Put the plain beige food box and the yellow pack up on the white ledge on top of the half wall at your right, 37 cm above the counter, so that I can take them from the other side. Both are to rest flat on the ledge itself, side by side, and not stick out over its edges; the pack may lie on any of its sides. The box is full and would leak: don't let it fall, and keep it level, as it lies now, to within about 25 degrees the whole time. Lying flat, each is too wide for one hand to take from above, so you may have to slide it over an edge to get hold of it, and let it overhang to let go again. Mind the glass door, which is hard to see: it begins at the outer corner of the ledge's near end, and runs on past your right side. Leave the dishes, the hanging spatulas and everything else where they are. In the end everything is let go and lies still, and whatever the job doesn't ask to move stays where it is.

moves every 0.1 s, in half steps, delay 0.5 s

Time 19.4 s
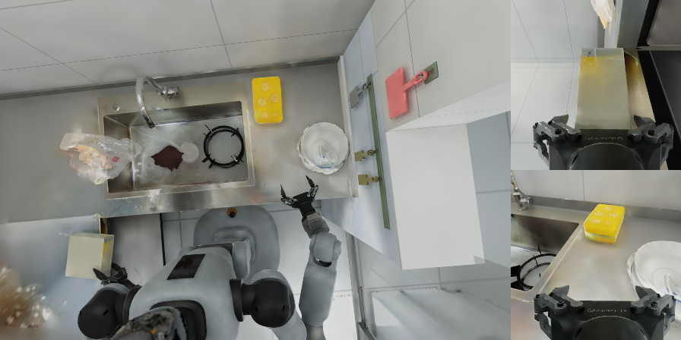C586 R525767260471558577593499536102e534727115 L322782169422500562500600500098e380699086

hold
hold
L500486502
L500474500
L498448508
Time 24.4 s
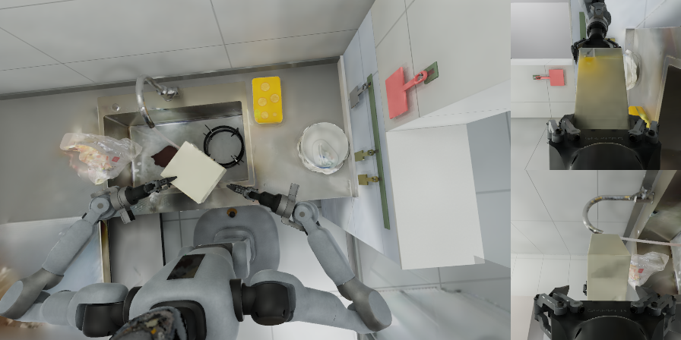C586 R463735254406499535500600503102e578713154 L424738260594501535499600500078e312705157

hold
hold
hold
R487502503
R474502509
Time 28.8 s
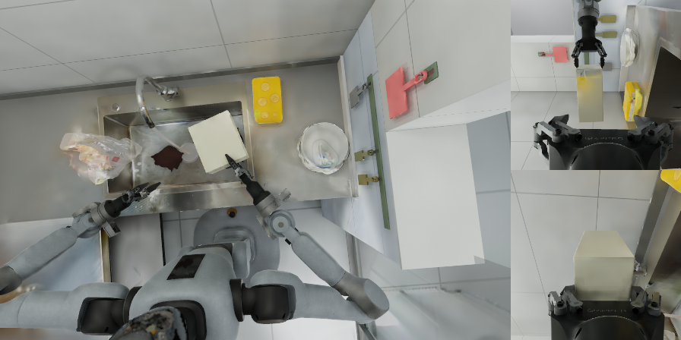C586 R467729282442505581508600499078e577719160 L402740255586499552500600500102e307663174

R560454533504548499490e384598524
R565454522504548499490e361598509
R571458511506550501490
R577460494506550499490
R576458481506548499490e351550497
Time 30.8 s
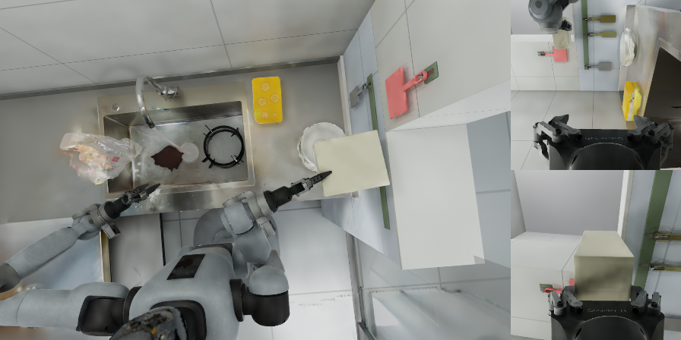C586 R551687261592489538512599497078e502765174 L401740254585500552501600500102e308661177

R589492525500496508490e534494542
R578502525501496506490e517496526
R573514522501498506490
R546522514
R526524504
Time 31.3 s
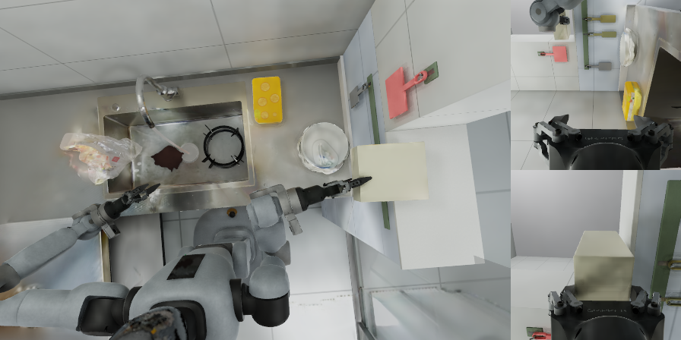C586 R575684262595497532504600498078e510764186 L401740254585500552501600500102e308661177

R509524504
R506514501e490502488
R504508501e491502496
R502508500
R500508502
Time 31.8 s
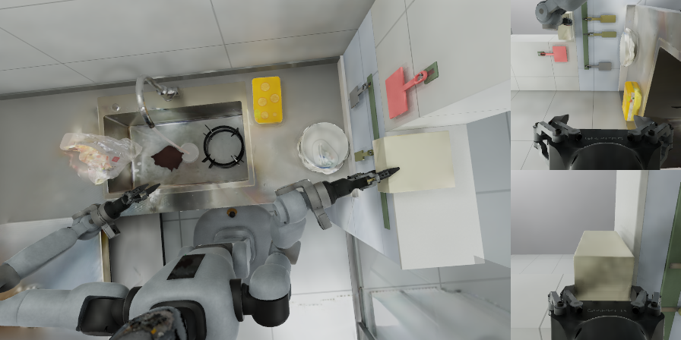C586 R589687268594501535499600500078e516764189 L401740254585500552501600500102e308661177

R500508502
R500508502
R502508502
R500506502
R500506502
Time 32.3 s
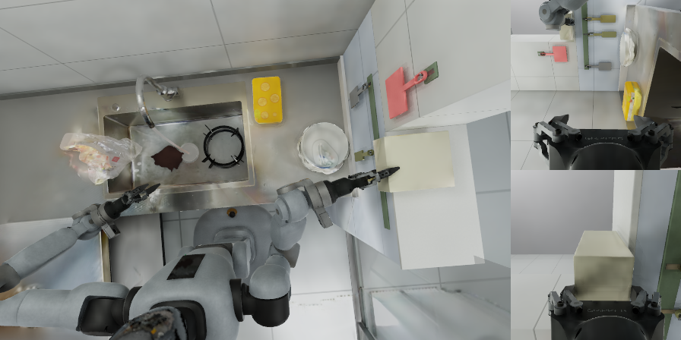C586 R590688267594500535500600500078e515764187 L401740254585500552501600500102e308661177

R500506500
R500504500
R500504502
R500504502
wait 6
R500504500500500502525
R500504500500500502525
R500502500500500500521
R500492500500500498507
R500494500
R500496500
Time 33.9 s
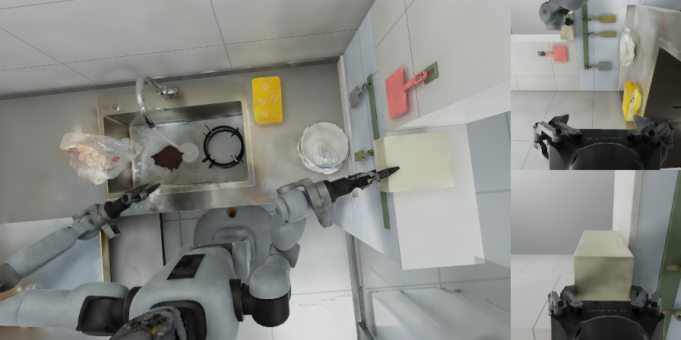C586 R590689267594500534500600499080e515764187 L401740254585500552501600500102e308661177

R500496498
hold
R487498495
R473498490
R450502483
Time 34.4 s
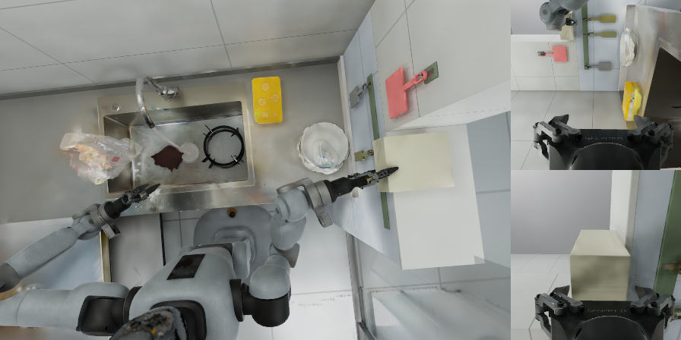C586 R590690268594501535499600498101e514764187 L401740254585500552501600500102e308661177

R437502478
R452476504
R474450527e498490587
R506442530e523484595
R527450528
R548474516
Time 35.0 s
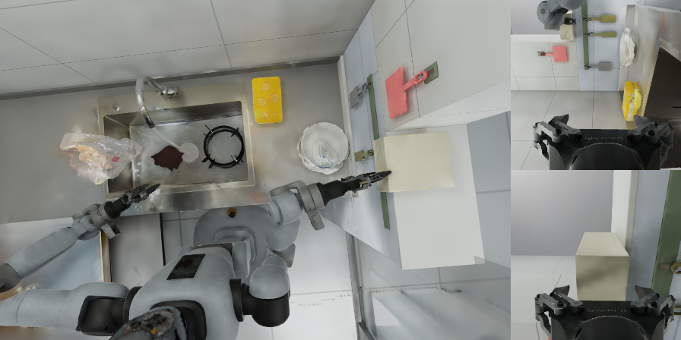C586 R583689264594500533500600498101e511764188 L401740254585500552501600500102e308661177

R560492509
R565500502
R565500502
R561502501
R555502500
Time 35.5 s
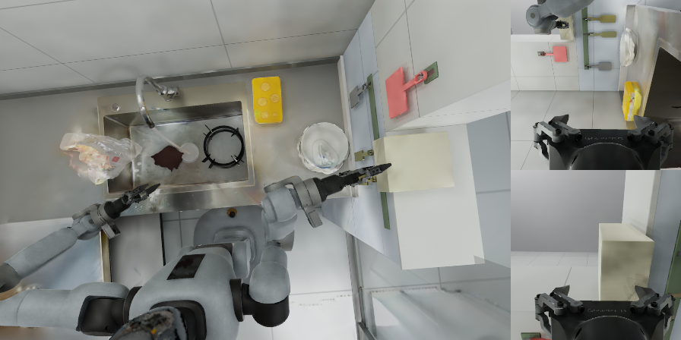C586 R582679270594501535500600498101e511762202 L401740254585500552501600500102e308661177

R539504500
R525502499
R512504501
R506502499
hold
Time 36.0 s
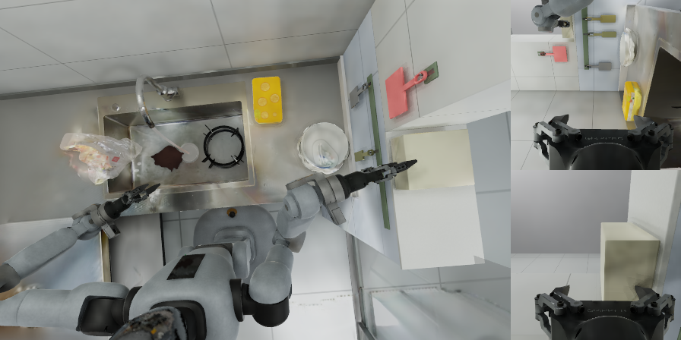C586 R597678272594501535500600499101e520760203 L401740254585500552501600500102e308661177

hold
hold
hold
R472500496
R445498490
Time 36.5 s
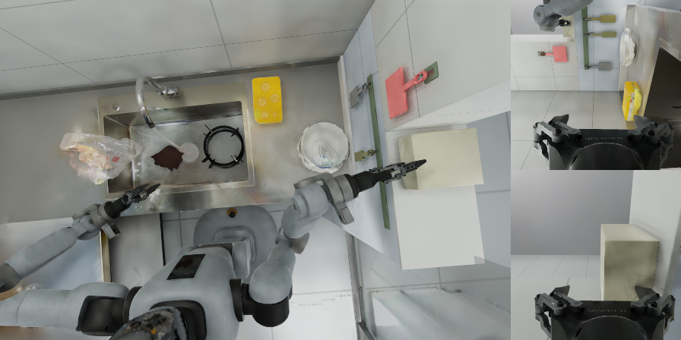C586 R601678272594501534500600499101e521760201 L401740254585500552501600500102e308661177

R412522520490486492500
R395546549479474485500
R402572567471468484500
R415574574470464479500
R422578575466464478500e559490404
R424580576464466478500e571482427
R425572574466466476500
R428572568466466478500
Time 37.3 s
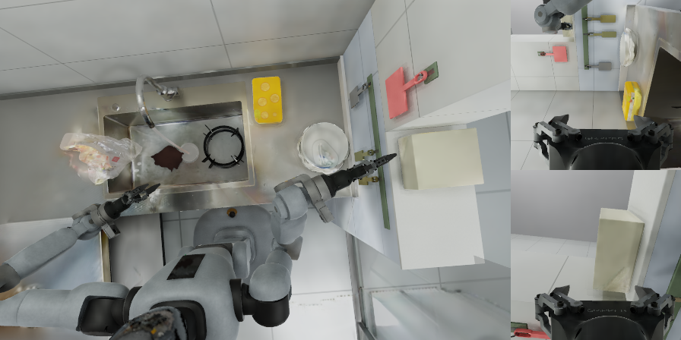C586 R584684277590498544508599489101e519762192 L401740254585500552501600500102e308661177

R434566561465468480500
R436560558466468478500
R441554555466468478500
R446552550464468478500
R450544544466470478500
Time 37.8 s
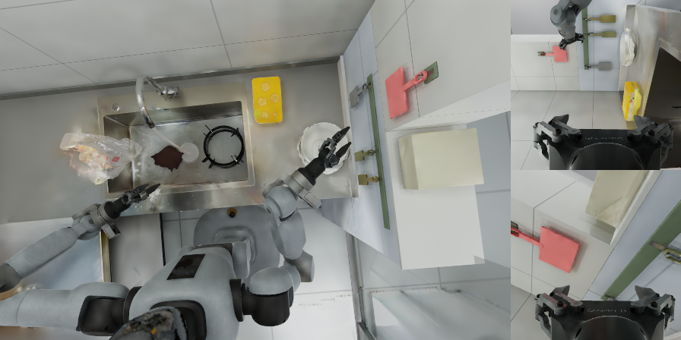C586 R561705299568501573536586465101e532759173 L401740254585500552501600500102e308661177

R454536541466470478500
R457534540466470478500
R461528537468472479500e534478550
R455534539468470479500e531478556
R452538545468470479500
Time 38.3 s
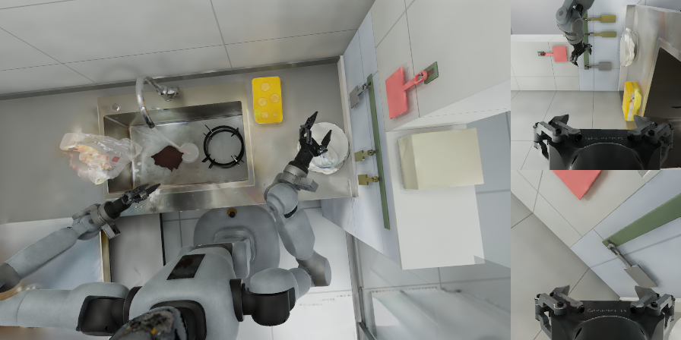C586 R546721312546517587563563455101e545753174 L401740254585500552501600500102e308661177

R446548552470468477491
R439554556472466478491e547446576
R431570563472464478483e544444581
R430576571476464477488
R421586571479466481479
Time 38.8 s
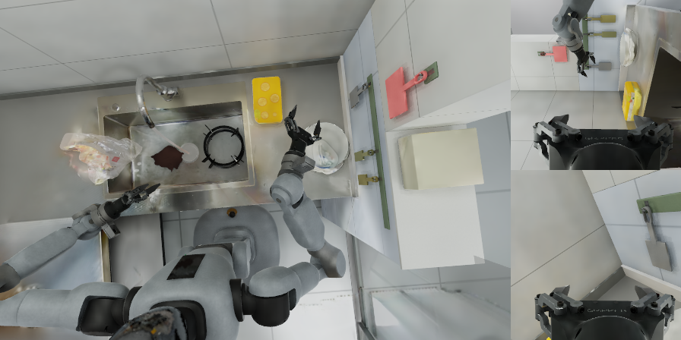C586 R533733322525539588585534461101e556746186 L401740254585500552501600500102e308661177

R421586571483468482485e495470581
R426580566487470485480e495464579
R439572563487474485487
R460552545490482490489
R471530529495490493494e500472539
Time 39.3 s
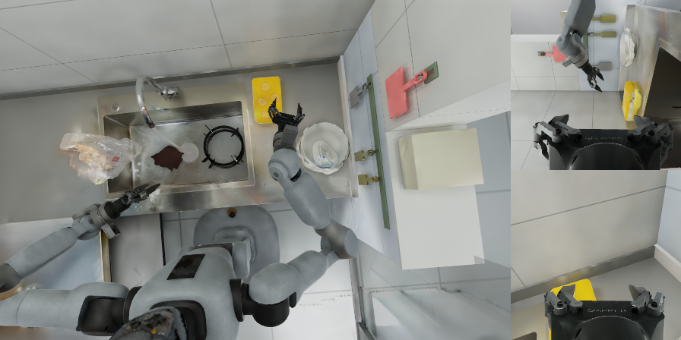C586 R514751337506556583599510486080e562737205 L401740254585500552501600500102e308661177

R491510512499496496500e508476522
R497500505
hold
hold
hold
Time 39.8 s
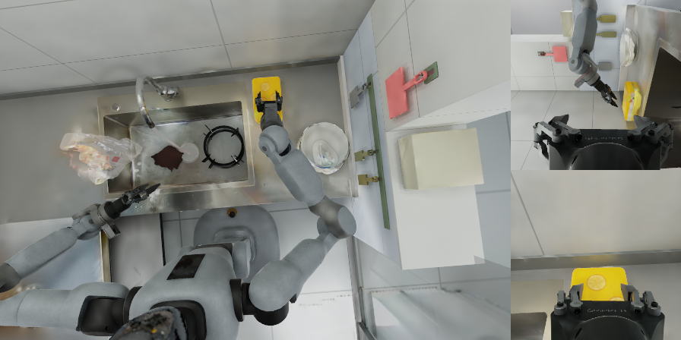C586 R499767349496564577600499506057e559732219 L401740254585500552501600500102e308661177

R498496502
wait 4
R497508522494500499500
R494514546490500500500
R495522583482500498500
R498532606476502497500e463390625
R509538600483504494500
R517550581491504494500
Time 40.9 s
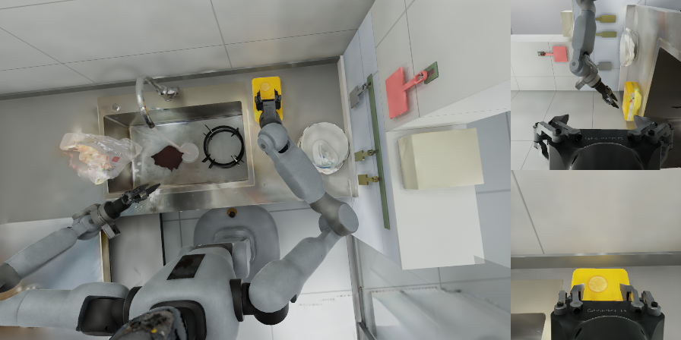C586 R499768351495565576600498507057e558727226 L401740254585500552501600500102e308661177

R510568547495502497500
R507564532e469486528
R508544520e483478521
R510524512
R505510507
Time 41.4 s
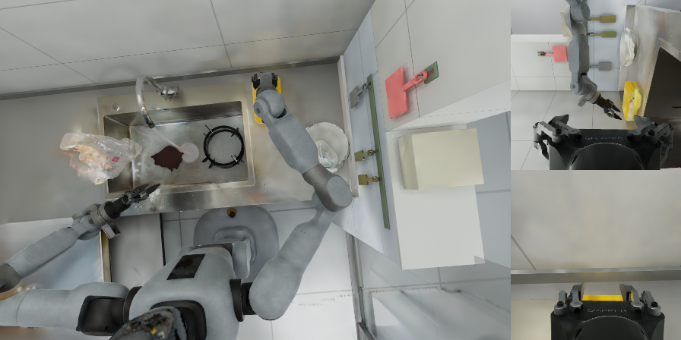C586 R496777372495575566600500508056e549714245 L401740254585500552501600500102e308661177

R500504502
R501502478
R501502457498496500500
R500506424498494500500e563488462
R501508400498494500500e578484451
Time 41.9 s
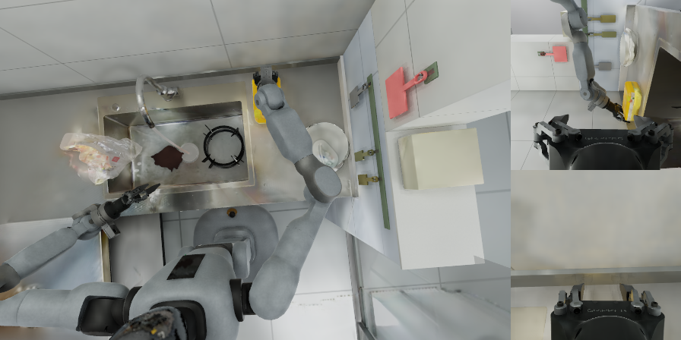C586 R497786377496576565600499507057e544712249 L401740254585500552501600500102e308661177

R498512393498490498500
R497512401498490500500
R495512427496494499500
R498512451
R495508474e511486494
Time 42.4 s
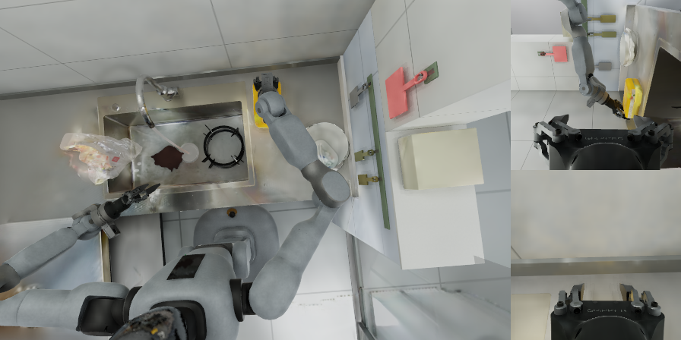C586 R497785368495575566600499508056e551711245 L401740254585500552501600500102e308661177

R499508487e506486499
R501508494
R501506496
R501506496
R501506496
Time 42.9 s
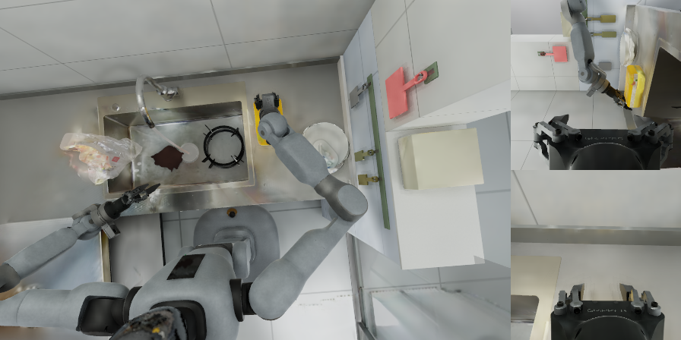C586 R497786351493576565599499513056e562709236 L401740254585500552501600500102e308661177

R501504496
R501504496
R501504496
R501504496
R501504496
R500504498
R500504498
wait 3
R502502509502504498500
R506500520505508495500
R512496519516520483491
R515486516526528473491
R498486489524524474488e466528517
R502488472521524478493
R499496436512510490500
